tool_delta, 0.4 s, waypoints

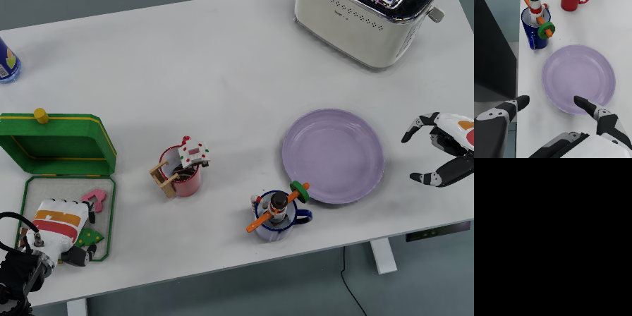R 281 765 309, -67 74 -5, -13 -4 99, 54, tips -7 94 205, -9 170 211, -16 119 145, -37 124 145, -55 128 144. L -269 916 216, 19 98 0, 1 0 100, 43, tips -16 113 185, -12 183 187, 1 134 131, 21 141 129, 39 150 128. Camera 948, 0 93 37, 100 0 0

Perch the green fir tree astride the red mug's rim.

R500500500500500500506i500500500m500500500 L500500514500500499488t500503500i500497499
